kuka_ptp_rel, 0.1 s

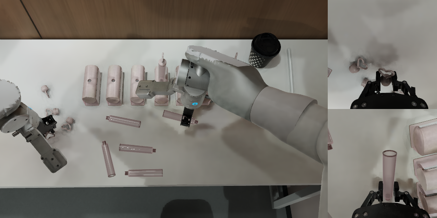R joints 98 12 -123 -67 58 52 44, 501 -72 48, 4 2 -100, 97 -22 4, 19. L joints -102 57 123 -95 9 -14 -60, 451 323 47, 16 2 -99, -61 79 -9, 21. Camera 146 3 872, 42 -1 -91, 1 -100 2

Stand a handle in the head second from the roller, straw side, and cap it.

R: PTP_REL {A1 -0.15, A2 2.62, A3 1.86, A4 -2.00, A5 1.39, A6 0.47, A7 -3.25}
R: GRIP(0.0)
L: PTP_REL {A1 0.23, A2 -0.90, A3 -1.17, A4 0.89, A5 -3.42, A6 1.07, A7 -0.12}
L: GRIP(0.0)
